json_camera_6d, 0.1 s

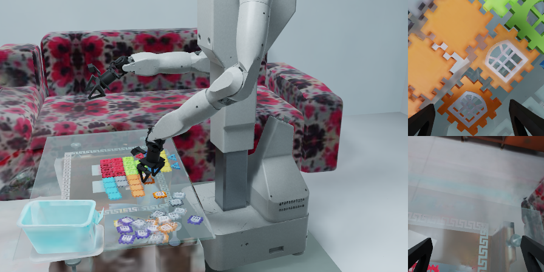R -538 -203 2181, -79 61 5, -33 -49 81, 89. L -241 178 2021, -23 86 45, 53 -28 80, 73. Base. Camera 882, 0 -94 -34
{"right": {"position": [-0.538, -0.203, 2.181], "rotation": [-0.521, -0.620, -0.587, -0.329, -0.488, 0.808], "gripper": 0.089}, "left": {"position": [-0.241, 0.178, 2.021], "rotation": [-0.817, -0.420, 0.395, 0.530, -0.280, 0.800], "gripper": 0.073}, "base": [0.000, 0.000, 0.000]}

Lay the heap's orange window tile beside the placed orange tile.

{"right": {"position": [-0.538, -0.203, 2.181], "rotation": [-0.521, -0.620, -0.587, -0.329, -0.488, 0.808], "gripper": 0.089}, "left": {"position": [-0.241, 0.148, 2.011], "rotation": [-0.814, -0.426, 0.394, 0.533, -0.281, 0.798], "gripper": 0.078}, "base": [0.000, 0.000, 0.001]}
